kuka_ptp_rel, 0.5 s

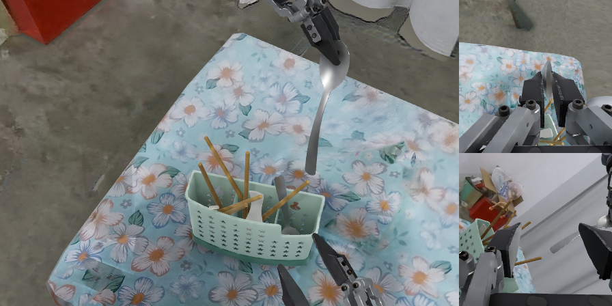R joints 12 10 -94 107 -8 40 35, 406 -148 308, 52 85 4, 51 -35 79, 57. L joints -48 -83 108 -45 -103 13 73, 600 -76 399, -19 -74 -65, -96 -1 28, 11. Camera 159 -217 868, 47 30 -83, 54 -84 0

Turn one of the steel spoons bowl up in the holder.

R: PTP_REL {A1 4.62, A2 -3.15, A3 -0.47, A4 4.90, A5 22.32, A6 -2.82, A7 -19.65}
R: GRIP(67.3)
L: PTP_REL {A1 1.58, A2 -4.63, A3 -4.43, A4 5.29, A5 12.18, A6 -7.06, A7 -1.28}
L: GRIP(0.0)
